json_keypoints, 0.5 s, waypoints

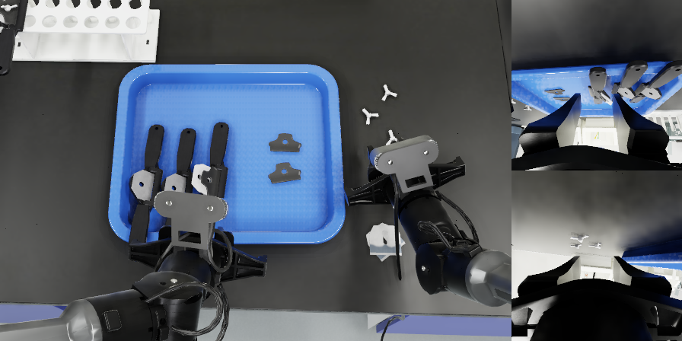R 330 -188 42, 85 16 -50, -24 96 -11, 38. L 197 71 78, 62 -8 -78, 11 99 -2, 38. Camera -3 0 846, 35 0 -94, 1 -100 0
{"right": {"points": [227.9, -207.2, 102.0, 337.4, -215.9, 45.6, 323.2, -159.9, 39.4]}, "left": {"points": [122.2, 80.6, 171.3, 199.8, 100.2, 77.2, 193.6, 42.1, 78.1]}}

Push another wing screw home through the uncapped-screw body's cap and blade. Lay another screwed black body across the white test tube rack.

{"right": {"points": [235.7, -216.8, 90.8, 350.6, -223.4, 46.5, 338.2, -168.1, 42.5]}, "left": {"points": [121.6, 81.6, 170.5, 200.2, 101.4, 77.2, 193.9, 43.0, 78.1]}}
